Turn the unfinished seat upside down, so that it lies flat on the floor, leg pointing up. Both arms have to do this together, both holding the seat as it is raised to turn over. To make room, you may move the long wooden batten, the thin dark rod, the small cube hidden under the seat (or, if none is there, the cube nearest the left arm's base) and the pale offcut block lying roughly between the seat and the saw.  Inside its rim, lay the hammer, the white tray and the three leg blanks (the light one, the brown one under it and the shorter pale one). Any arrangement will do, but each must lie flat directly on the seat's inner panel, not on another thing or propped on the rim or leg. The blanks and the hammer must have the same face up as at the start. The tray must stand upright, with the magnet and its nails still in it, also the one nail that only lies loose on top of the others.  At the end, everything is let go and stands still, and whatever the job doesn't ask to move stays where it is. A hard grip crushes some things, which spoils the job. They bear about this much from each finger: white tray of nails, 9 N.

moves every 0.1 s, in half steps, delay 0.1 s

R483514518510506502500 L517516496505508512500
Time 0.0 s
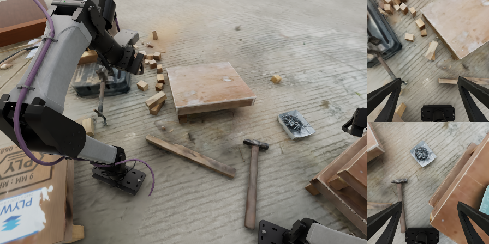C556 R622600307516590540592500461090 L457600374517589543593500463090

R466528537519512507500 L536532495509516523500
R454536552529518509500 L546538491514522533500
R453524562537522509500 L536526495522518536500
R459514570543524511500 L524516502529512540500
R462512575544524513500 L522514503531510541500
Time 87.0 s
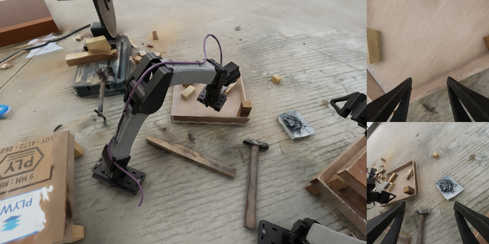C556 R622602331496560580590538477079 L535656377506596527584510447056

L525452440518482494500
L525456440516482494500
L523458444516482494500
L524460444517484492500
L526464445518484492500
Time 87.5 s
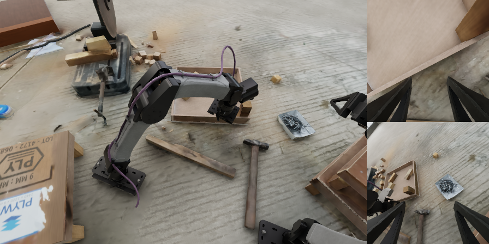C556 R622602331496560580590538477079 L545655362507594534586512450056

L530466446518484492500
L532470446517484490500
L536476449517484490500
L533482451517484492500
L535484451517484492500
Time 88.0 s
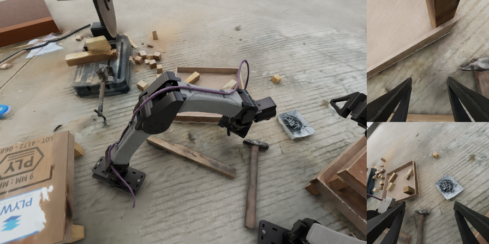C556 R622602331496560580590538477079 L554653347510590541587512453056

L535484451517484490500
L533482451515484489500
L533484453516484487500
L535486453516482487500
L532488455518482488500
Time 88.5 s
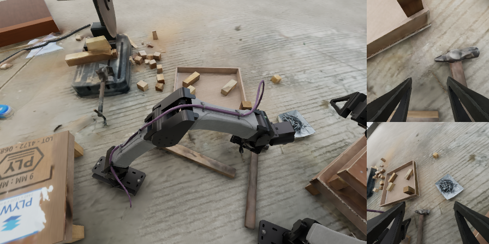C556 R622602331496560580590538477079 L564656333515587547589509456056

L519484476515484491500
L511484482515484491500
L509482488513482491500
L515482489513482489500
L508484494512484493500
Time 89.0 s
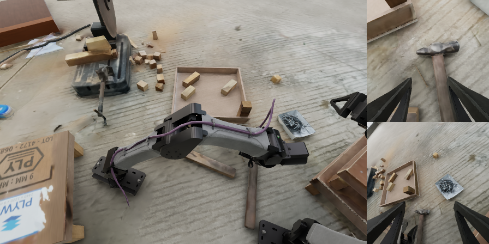C556 R622602331496560580590538477079 L572658324518583552592505460056

L501488494512486495500
L500488500512486495500
L500488506510486492500
L500488508510488494500
L500488508510488494500
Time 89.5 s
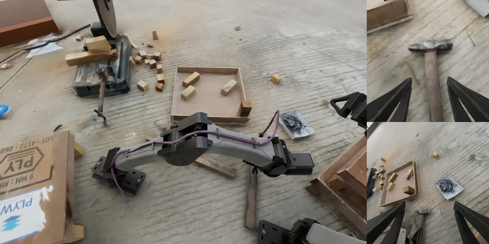C556 R622602331496560580590538477079 L574661320519581556594502465056

L503486505510488492500
L503486505510490492500
L501484504510490494500
L500480508510492494500
L499476512507492496500
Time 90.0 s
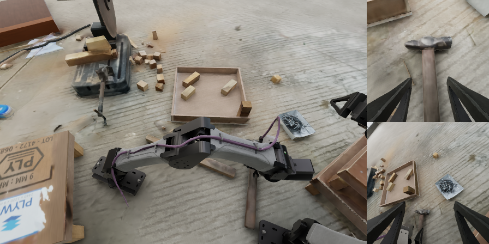C556 R622602331496560580590538477079 L576663319519579558595501468056

L495474513507494498500
L494474515507494498500
L492476515507494498500
L492476515507494498500
L493478513506496500500
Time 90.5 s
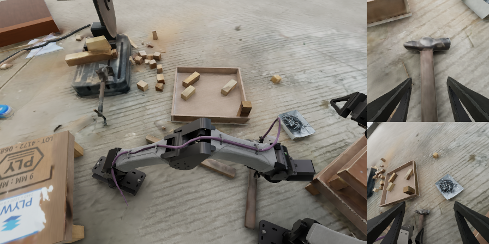C556 R622602331496560580590538477079 L576663319519579559595500469056

L493480511
L496482507
L499482504
L502484500
L502484499
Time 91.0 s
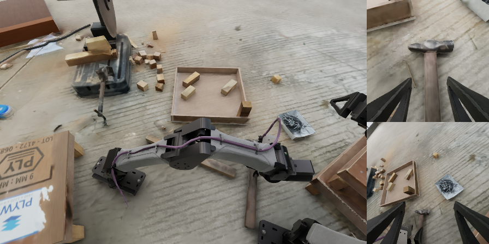C556 R622602331496560580590538477079 L575662320517577561595502470056

L504484499
L504486499
L504486499
L502488499
L502492499
hold
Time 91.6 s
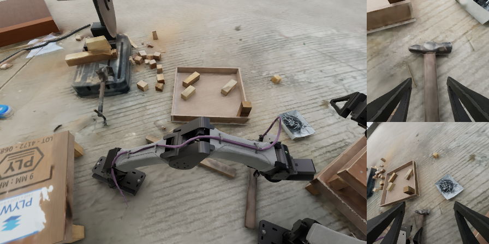C556 R622602331496560580590538477079 L575660320519577561595501470056

hold
L500506500
L500506500
L500504500
L500504500
L500504498
L500506498
L500504500
L500504500
L502518507
L507532514
L509546521500498500500
L508558525
L503560521
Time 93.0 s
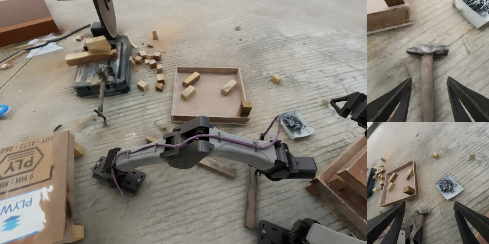C556 R622602331496560580590538477079 L577659321521576561595497470056

L498572518500500508500
L495578513499502510500
L493578513499502512500
L493574513499502512500
L491572512499500512500
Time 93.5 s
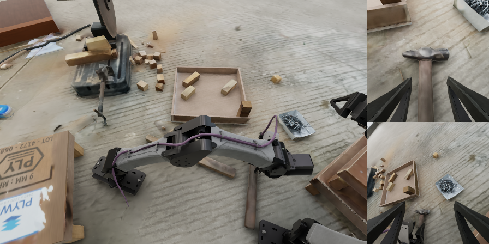C556 R622602331496560580590538477079 L579663324522576561596496471056

L491570510499500510500
L492570508499502510500
L490570508499502510500
L487568509499502512500
L487564509499500512500
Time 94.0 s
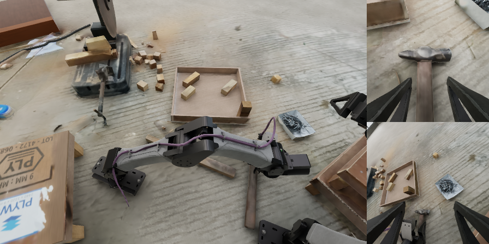C556 R622602331496560580590538477079 L580666325522576561596495471056

L486558507499500512500
L486554505499500512500
L489550503499500510500
L489548503499500510500
L489542503498500508500
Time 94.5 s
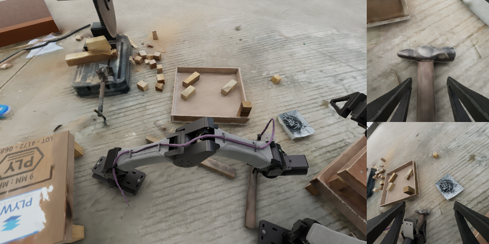C556 R622602331496560580590538477079 L579669326520576562596498471056

L493526502
L498510501
hold
hold
hold
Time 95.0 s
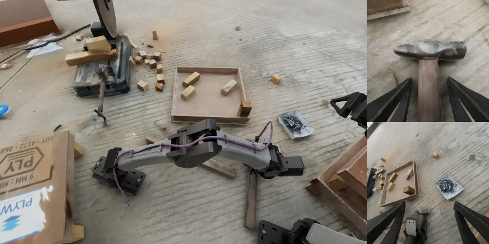C556 R622602331496560580590538477079 L578674326519577561596500471056

hold
hold
hold
L498498500500500500460
L498498500500500500460
L499498498500500500463
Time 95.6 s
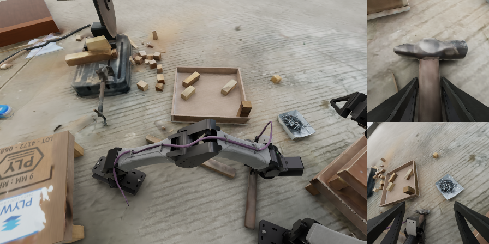C556 R622602331496560580590538477079 L578674326519577561596500471033

L496496499500500502471
L496496499500500502471
L496496499500500502471
L494474499
L492450498
L490426499
L488400499
L488374499
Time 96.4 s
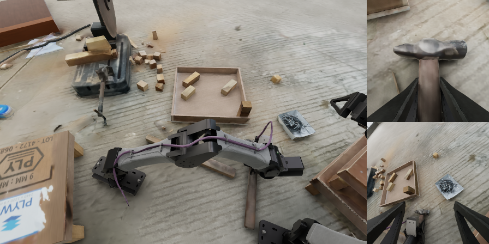C556 R622602331496560580590538477079 L577673326517578560596501471030

L493350502501500494490
L507358506505500487490
L515344508507498481490
L516336508507498479490
L516356508507498479490
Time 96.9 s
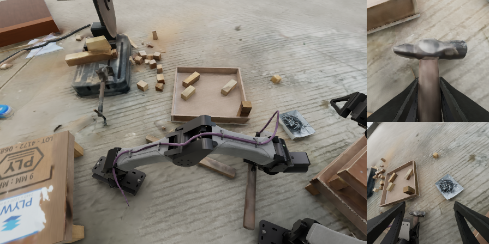C556 R622602331496560580590538477079 L573663325511581558595508470030

L504358516507502481490
L492358523508506484490
L482352539508510484490
L474348553509514482490
L473358567507514479490
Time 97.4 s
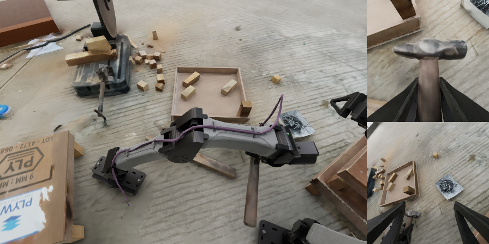C556 R622602331496560580590538477079 L570650327513581557594508467030

L479370575508516475490
L487386577508516475490
L491398578508518475490
L496404580509518473490
L498406582511518474490
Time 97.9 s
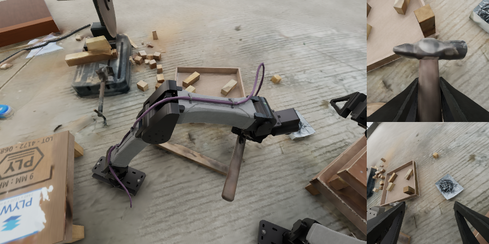C556 R622602331496560580590538477079 L559640340515582554591510459030

L501406585511518472490
L505406588511518472490
L506412588512518470490
L508416591514518470490
L512420592514516470490
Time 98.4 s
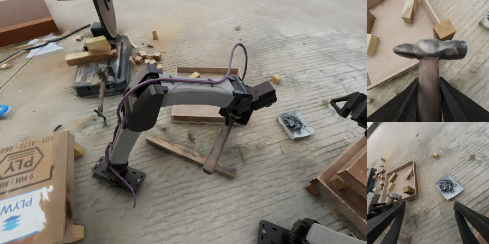C556 R622602331496560580590538477079 L551638356519584551587509452030

L516420593516516471490
L520420594516516471490
L519420596516518469490
L521422596518516470490
L522426599518516470490
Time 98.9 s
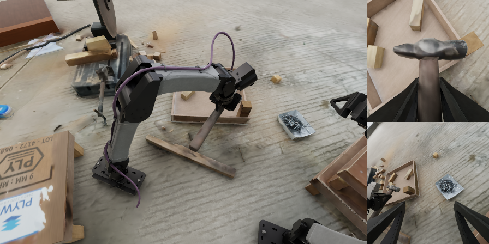C556 R622602331496560580590538477079 L546640372523585547584507446030

L526430600519516472490
L530438601519516472490
L536446604519516474490
L540454609519514474490
L544454612521514474490
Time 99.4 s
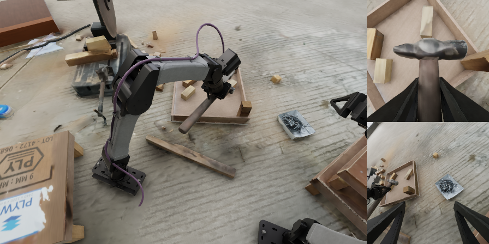C556 R622602331496560580590538477079 L541642387527586544581504442030

L544450612523514473490
L546448613523514473490
L545448615525514473490
L547450617525512473490
L543454616525510475490
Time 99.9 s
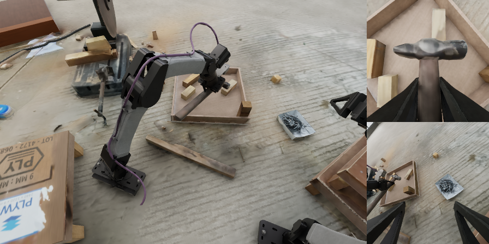C556 R622602331496560580590538477079 L540650403530586541578502438030

L543458614525508475490
L540458611525506475490
L540448586524506477490
L541446581524506477490
L543444575524506477490
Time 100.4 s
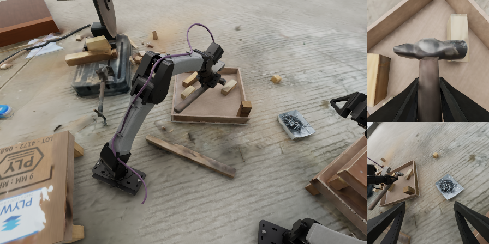C556 R622602331496560580590538477079 L539657417531586540577501437030

L543444575524506477490
L537444567524504479490
L532446562524502479490
L533444556524502479490
L538442555524502479490
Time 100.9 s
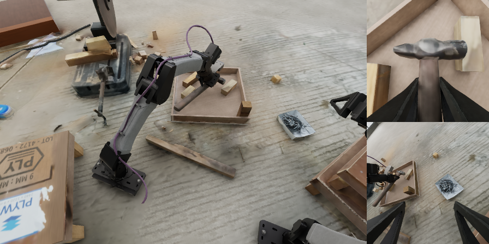C556 R622602331496560580590538477079 L540662423533586540577501436030

L542438556524504477490
L541436558524502477490
L537434557526502478490
L537434557526502478490
L536430554526502478490
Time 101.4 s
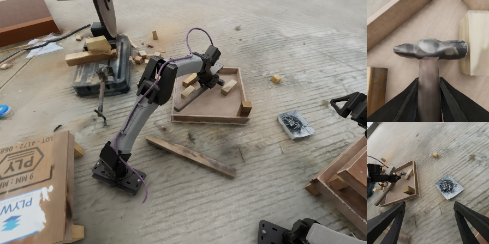C556 R622602331496560580590538477079 L540665424532586539576501436030

L538428553526502478490
L541422552526502478490
L541418552527502476490
L539418549526502478490
L537420549526502478490
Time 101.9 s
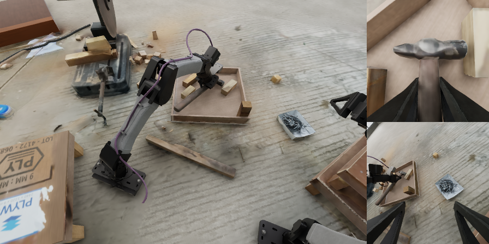C556 R622602331496560580590538477079 L540666425533586539576501435030

L536424546524502479490
L529440538521500483490
L518462525514500487490
L510484511508500494490
L503494503
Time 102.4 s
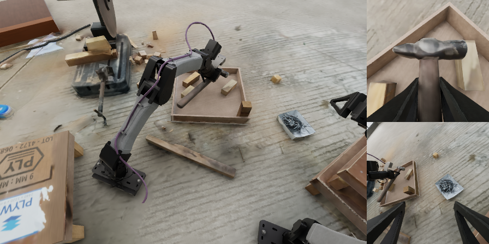C556 R622602331496560580590538477079 L544658431540579547576500435030

hold
hold
hold
L499502498
L499502496
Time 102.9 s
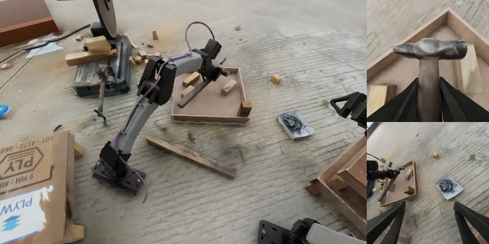C556 R622602331496560580590538477079 L545657432541577548576500435030

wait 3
L500496498
L500496500
L494506499
L490514499502498499490
L490526499
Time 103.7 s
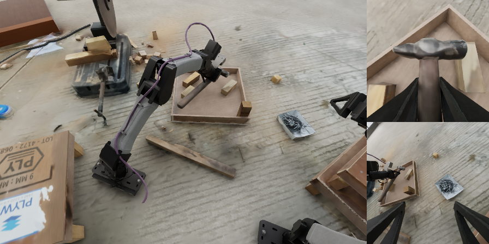C556 R622602331496560580590538477079 L544659431540578548576500435030

L495520505
L502502515508498494490
L509494521511498490490
L506496518508498494490
L501508513505498495490
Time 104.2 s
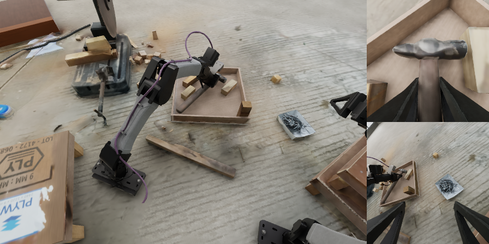C556 R622602331496560580590538477079 L543666430540579547576500435030

L499514510
L498522510
L498522508
L498522510
L498528508
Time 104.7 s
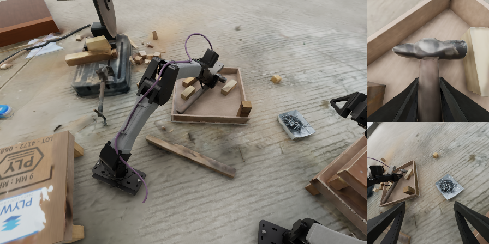C556 R622602331496560580590538477079 L544667430541577548576500435030

L496532507
L495534505
L495532505
L495532505
L495530505
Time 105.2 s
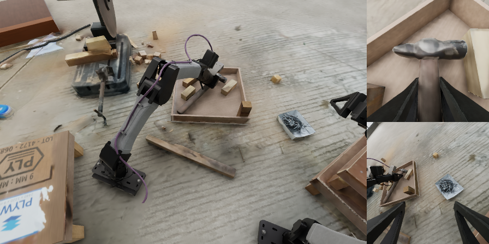C556 R622602331496560580590538477079 L544668431542576549576500435030

L495530505
L495530505
L493530502
L493522502
L498510501
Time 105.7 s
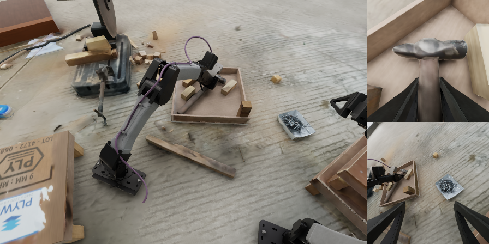C556 R622602331496560580590538477079 L543671431541577549576500435030

hold
hold
hold
R502524515490504499511 L502500499500500500527
R505548530482510499511 L502498499500500500527
R510570542473516499506 L500498498500500500523
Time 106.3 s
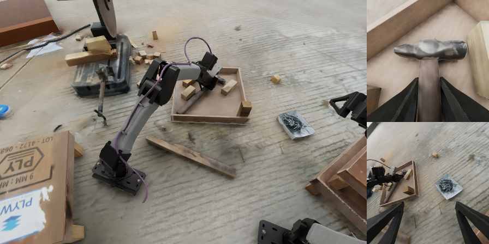C556 R622603332497561579590537475086 L544671432542576550576500435044

R514578549472520497500 L496506491495500505500
R525574550475524494500 L491494485492500506500
R529568549480524489500 L489476485492500506500
R530566551483524487500 L486452480492500506500
R530564553485524488500 L486428476493500504500
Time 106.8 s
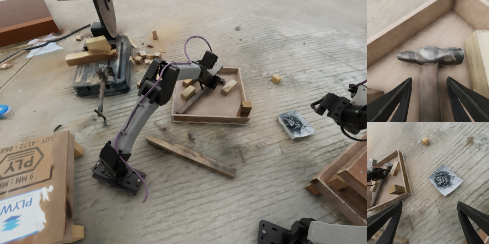C556 R622619340502575566587531462089 L544669432542575550576500435055

R530566553485524486500 L483412454495502505500
R532566553487522486500 L483402438495504503500
R534562554489522485500 L477416420495504505500
R535558556492522483500 L477442405492506506500
R533556556494522484500 L477466397489508510500
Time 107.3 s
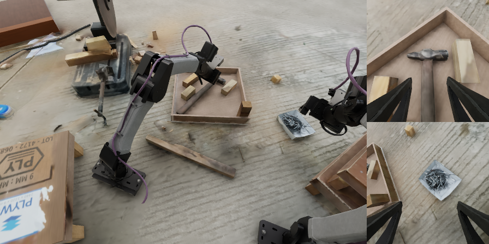C556 R625634348512582555584521450089 L541655426543575550576500435055

R531558555494520484500 L476474399489508510500
R531560555494520482500 L477468405490506508500
R532562553494520482500 L474462407492506508500
R532562553494522482500 L473462404492506508500
R530564551494522482500 L470466399491508510500
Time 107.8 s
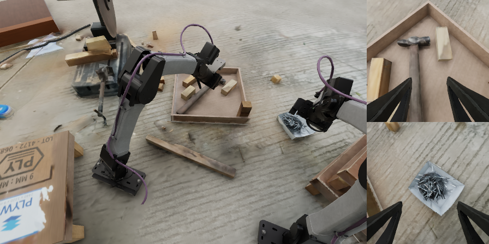C556 R629649356523585547580511441089 L539648410544577545572500431055

R531566547495522480500 L468472397489508512500
R529570540495522480500 L466478399488508514500
R522548526496518483500 L470490424489504512500
R518522517499514487500 L469494428488504514500
R514500512502510490500 L466498431488504514500
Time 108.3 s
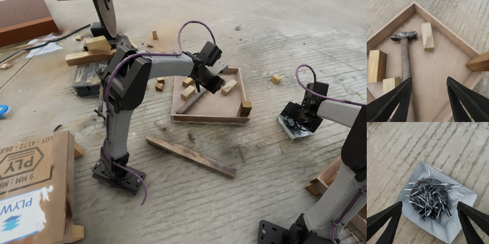C556 R632662362533586539574502433089 L538640396546578542568500426055

R511492513504506491500 L465500427488504515500
R508496510502504492500 L468500438488504514500
R506498508501504494500 L472498448491502512500
R505502505 L469502451491502512500
R501504504 L467506450490502514500
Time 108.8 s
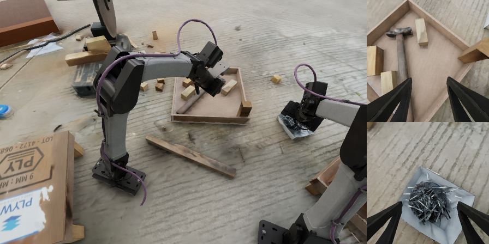C556 R633661364537584540572501431089 L537638389545580539566500425055

R500508500 L469504451490502514500
R498506500 L472502456491502512500
L472502458491502512500
L470504457491502512500
L470504457491502512500
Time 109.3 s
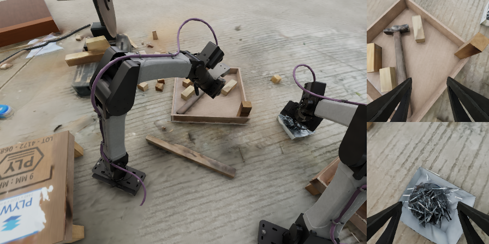C556 R633662364539583539572500430089 L536636385544581537564500423055

L471508462491500510500
L473510468491500510500
L474512471493500511500
L476512473493500511500
L476510473493500511500
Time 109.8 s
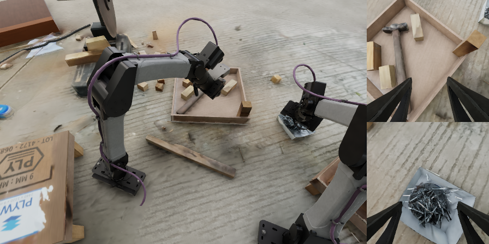C556 R633662364539583540572500430089 L535635383544582536564500423055

L475510475493500511500
L479508478494500509500
L485506486497500505500
L491504494
L497504497
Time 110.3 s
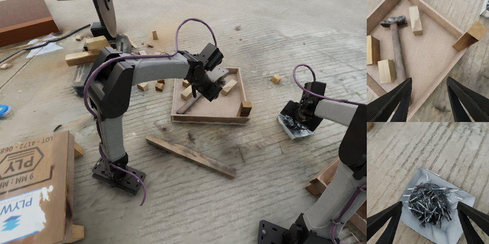C556 R633662364539583540572500430089 L533636380541585534564500423055

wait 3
R500506500
R501510502
R501514504
R501520504
R500520506
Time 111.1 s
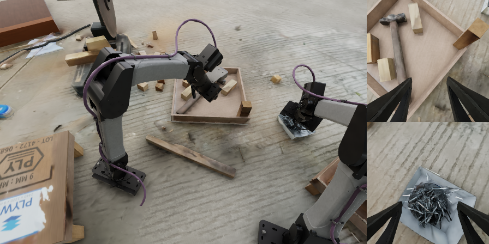C556 R633663364538584539572499430089 L532637379540585534564500423055

R502518507
R502518507
R500518506
R501514504
R501510502
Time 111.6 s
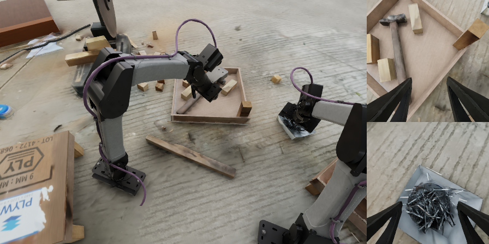C556 R633666365538584539572499430089 L532637380541585534564500423055

R500506502
R500508500
R500508500
R500508498
R499508498
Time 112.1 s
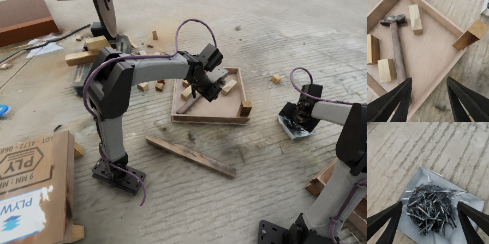C556 R634666365539583540572500430089 L532637380541585534564500423055

R499506496
R499506496
R499506496
R500506494
R497506495
R499504496
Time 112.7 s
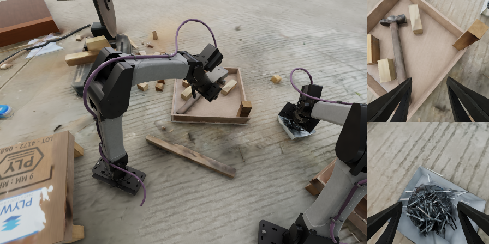C556 R634666365539583540572500430089 L532637380541585534564500423055

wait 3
R500504500
R500506500
R500510500
R500514500
R502516500
R501516502
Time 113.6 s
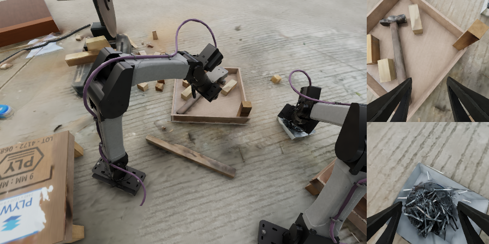C556 R633668365538584539572500431089 L532637380541585534564500423055

R501516502
R501514502
R501510502
R501506502
R500506500
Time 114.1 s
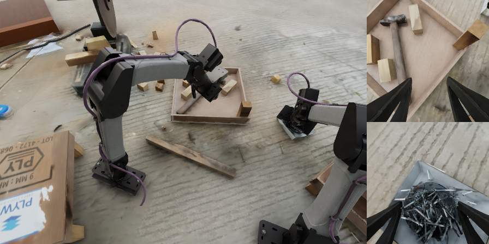C556 R633671365538583540572500430089 L532637380541585534564500423055

R500506498
R500506498
R500506498
R500506498
R500506498
R499504496
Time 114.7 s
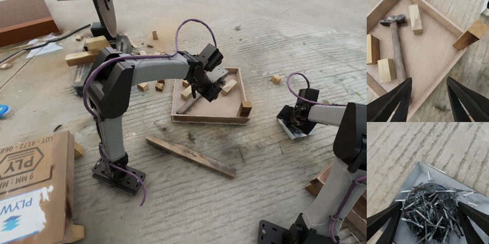C556 R634671365539583540572500430089 L532637380541585534564500423055

R499504496
R499504496
R499504496
R499504496
R499504496498500501460
R499504496498500500460
R499502498498500501460
R496502499498498501460
